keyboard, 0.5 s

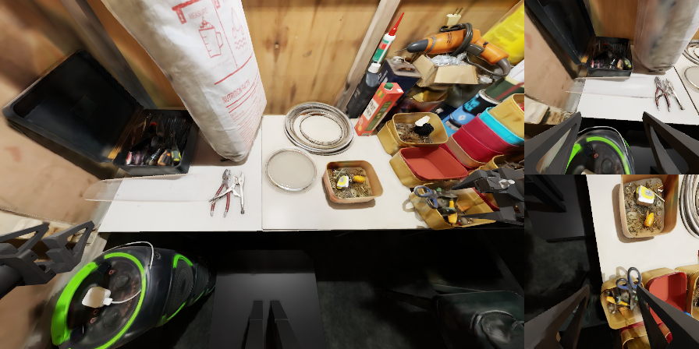R 509 372 137, -20 97 14, 10 -12 99, 69. L -396 326 62, -6 55 83, 100 0 7, 88. Base. Camera 576, 0 87 50, 100 0 0

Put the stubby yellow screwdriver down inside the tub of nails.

esc
